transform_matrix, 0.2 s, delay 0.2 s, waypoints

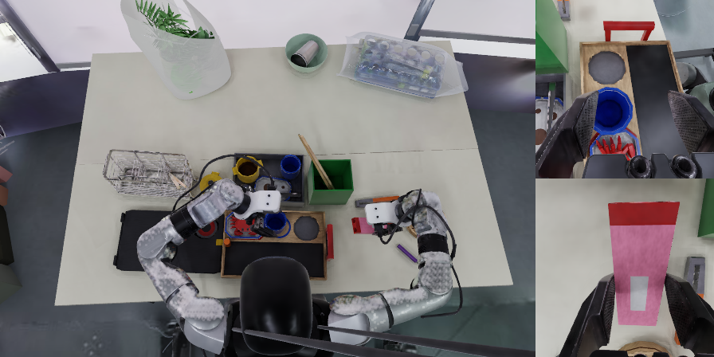R 247 -270 72, 0 40 -91, 100 6 2, 40. L 241 -11 145, -21 -68 -70, -98 17 12, 61. Camera -26 20 1103, 37 -1 -93, -3 -100 0
right matrix: -0.067 0.998 -0.005 0.247 0.912 0.063 0.405 -0.270 0.404 0.023 -0.914 0.072; gripper: 0.040
left matrix: -0.040 -0.977 -0.208 0.241 -0.711 0.174 -0.682 -0.011 0.702 0.121 -0.701 0.145; gripper: 0.061

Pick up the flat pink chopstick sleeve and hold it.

right matrix: -0.068 0.995 0.069 0.246 0.734 0.003 0.679 -0.239 0.675 0.096 -0.731 0.110; gripper: 0.000
left matrix: 0.006 -0.944 -0.331 0.227 -0.463 0.290 -0.837 -0.030 0.886 0.158 -0.435 0.168; gripper: 0.060
